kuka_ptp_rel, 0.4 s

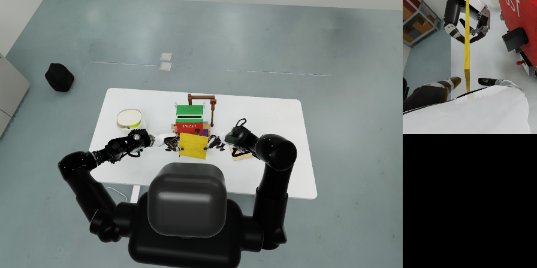R joints 135 -9 -62 101 33 5 -1, 374 -42 113, -20 81 -55, 85 -14 -50, 24, tips -25 134 201, -32 176 214, -39 127 163, -60 130 156, -82 134 150. L joints -63 43 -10 -92 23 -8 25, 374 61 88, -30 -91 -29, 85 -12 -52, 4, tips 28 121 188, 30 163 197, 37 127 148, 58 132 141, 79 136 135. Camera -81 -48 1099, 47 2 -88, 4 -100 -1

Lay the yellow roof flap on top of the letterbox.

R: PTP_REL {A1 -1.69, A2 -0.45, A3 2.99, A4 -0.13, A5 -0.60, A6 -2.49, A7 -1.85}
R: GRIP(23.2)
L: GRIP(0.0)
